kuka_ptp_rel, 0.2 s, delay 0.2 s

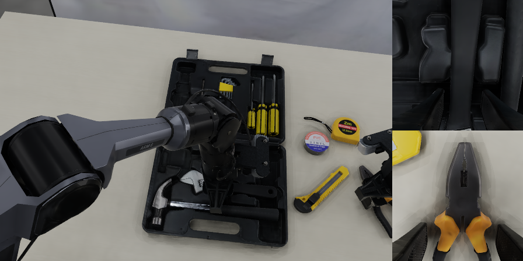R joints -12 116 -63 0 44 -33, 333 -320 14, -3 1 -100, 45 -89 -2, 61. L joints -45 123 -83 -8 52 50, 297 -3 32, -2 -12 -99, -100 -6 3, 35. Camera -7 -2 715, 52 9 -85, 17 -99 0

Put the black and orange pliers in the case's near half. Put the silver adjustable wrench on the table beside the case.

R: GRIP(51.8)
L: PTP_REL {A1 0.00, A2 -0.02, A3 0.06, A4 0.00, A5 -0.03, A6 -0.01}
L: GRIP(28.2)
